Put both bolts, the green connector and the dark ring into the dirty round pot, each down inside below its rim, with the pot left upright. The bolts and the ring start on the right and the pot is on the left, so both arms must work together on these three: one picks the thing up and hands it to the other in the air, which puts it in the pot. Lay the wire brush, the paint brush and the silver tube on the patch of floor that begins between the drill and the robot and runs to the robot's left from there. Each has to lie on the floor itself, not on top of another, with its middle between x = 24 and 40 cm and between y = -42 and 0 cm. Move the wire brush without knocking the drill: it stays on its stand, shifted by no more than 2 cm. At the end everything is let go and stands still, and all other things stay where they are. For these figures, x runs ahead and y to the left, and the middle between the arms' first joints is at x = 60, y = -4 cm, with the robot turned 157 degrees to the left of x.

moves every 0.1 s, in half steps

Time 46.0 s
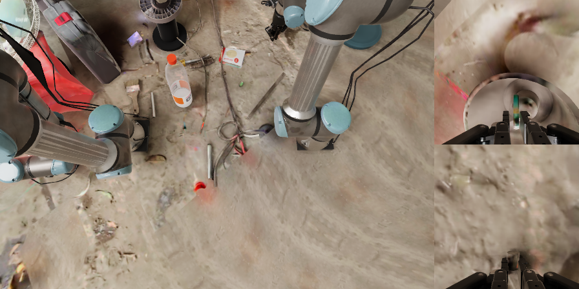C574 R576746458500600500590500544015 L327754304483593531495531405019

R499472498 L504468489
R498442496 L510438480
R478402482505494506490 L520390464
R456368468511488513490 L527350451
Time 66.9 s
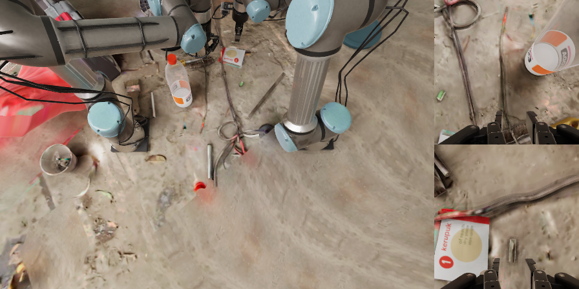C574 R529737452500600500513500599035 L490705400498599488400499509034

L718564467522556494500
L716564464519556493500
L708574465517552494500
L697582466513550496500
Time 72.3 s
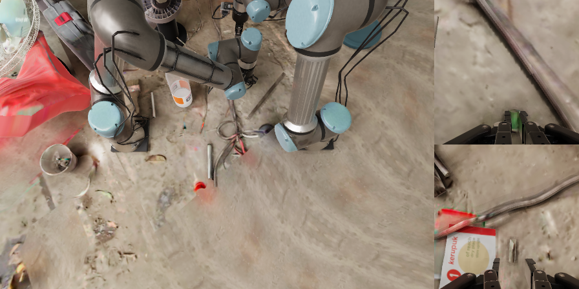C574 R529737452500600500513500599035 L532746392500600501413499549013

L465392506499490503490
L436360511498482501490
L389360519495468504490
L349370525492456506490
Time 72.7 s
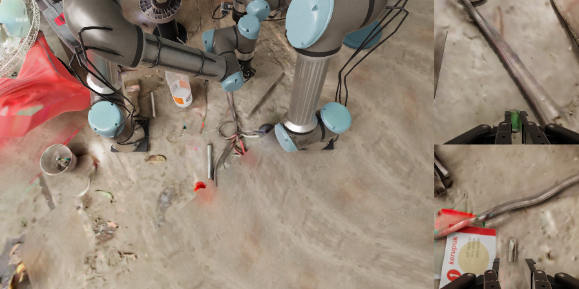C574 R529737452500600500513500599035 L526732393499600500410499543013

L321384530486448511490
L305394533480442514490
L297400530477440516490
L293402528474440515490
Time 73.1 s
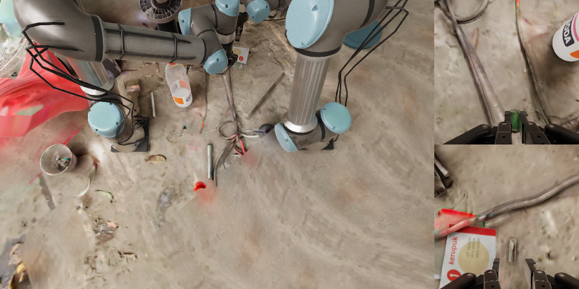C574 R529737452500600500513500599035 L503719397494599492402496522013

L290406520475438512490
L289408514476438510490
L286414504480438505490
L284418496484438503490
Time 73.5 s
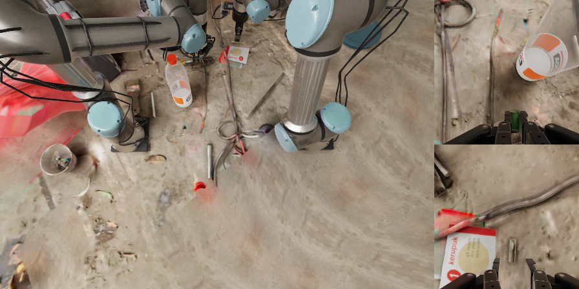C574 R529737452500600500513500599035 L478708400493598480400493497013

L284424481489438501490
L283430470493438499490
L285434456499438498490
L289436445503438496490
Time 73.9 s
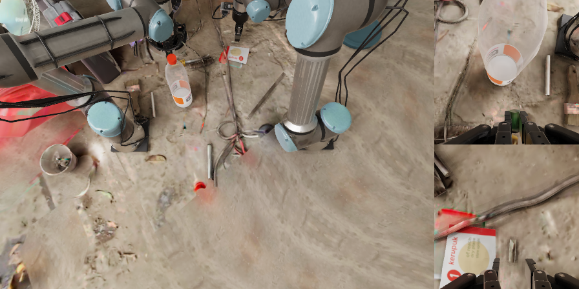C574 R529737452500600500513500599035 L452699397499597476404492471013

L291440433506438495490
L291444424508438494490
L294448416510438493490
L294450411512438492490
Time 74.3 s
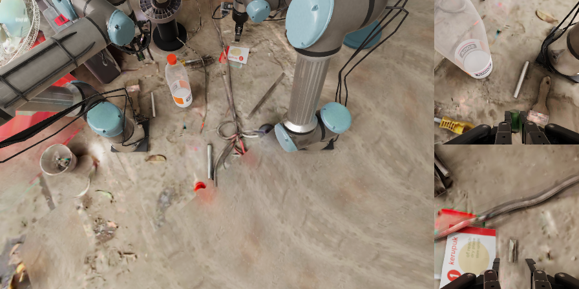C574 R529737452500600500513500599035 L426692389507598479415495448013

L297454408510438493490
L299458402510440493490
L302464394506444495490
L304468386502446495490
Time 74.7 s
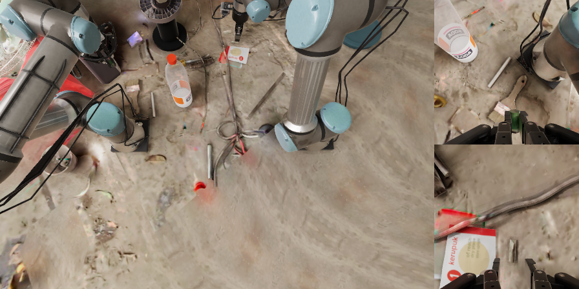C574 R529737452500600500513500599035 L401687378515598486430500428013

L307474378498450496490
L309476373494454496490
L317480362496462497490
L324484354499470498490
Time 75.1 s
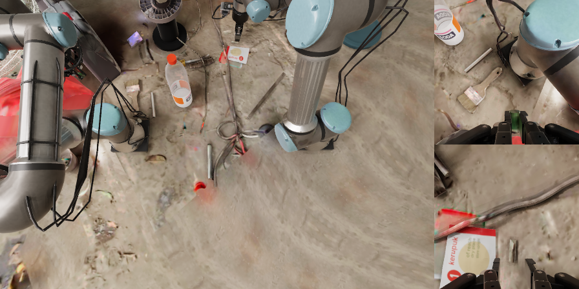C574 R529737452500600500513500599035 L378685363519597488446500416013

L342492337507488501490
L358498322515502504490
L377504313521516507490
L394508309527526509490
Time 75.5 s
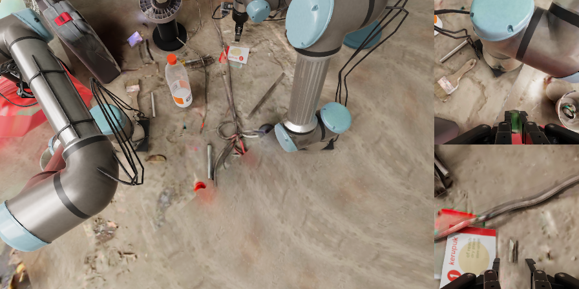C574 R529737452500600500513500599035 L359684344518598493447504415013

L405510310529530510490
L412512311531534509490
L414522310530538512490
L414534310529540515490
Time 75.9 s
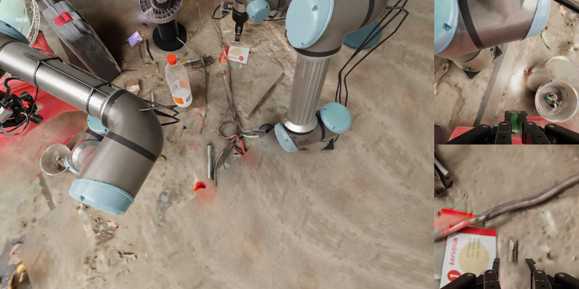C574 R529737452500600500513500599035 L349686324515599502437511423013

L419570326527544523490
L424606339521548530490
L438644368514550538490
L449670391509550540490
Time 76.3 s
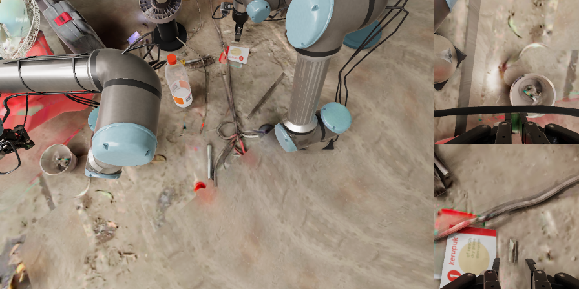C574 R529737452500600500513500599035 L338698302505599512421511440013

L460668417504544540490
L468658435501538538490
L477628453500530531490
L485600465499524525490
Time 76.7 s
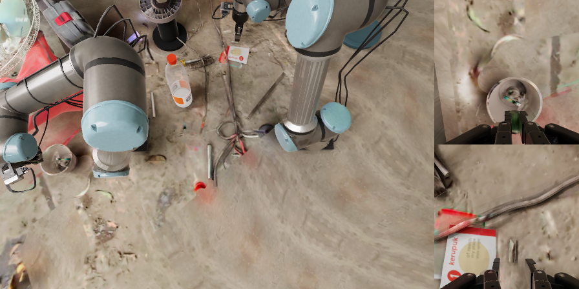C574 R529737452500600500513500599035 L333717294491599513411498454013

L492564479499516516490
L496538487500510509490
L497520495500504504490
L498508496
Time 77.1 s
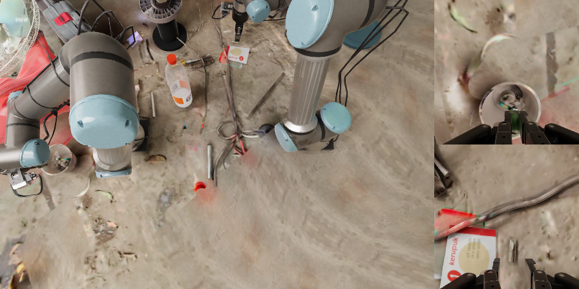C574 R529737452500600500513500599035 L333723292487598514409494459013

hold
hold
hold
hold
R513502494500484500500 L495530504
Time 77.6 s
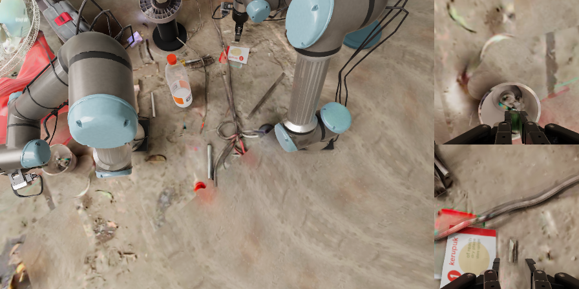C574 R529737452500600500513500599035 L333724292487598514409493459013

R525504488500468500500 L491562509
R546510480500444500500 L484604517
R560512473500422500500 L479634521
R571514468500410500500 L478644524
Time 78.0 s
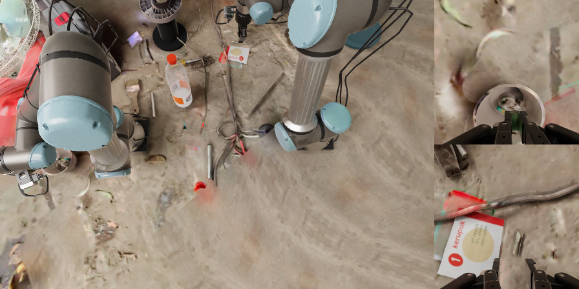C574 R533738450500600500492500600035 L331734293487598514409493459013

R576516465500402500500 L480644523
R571526468500410500500 L485622519
R565536473502418499500 L488600517
R546544480502442499500 L492566511
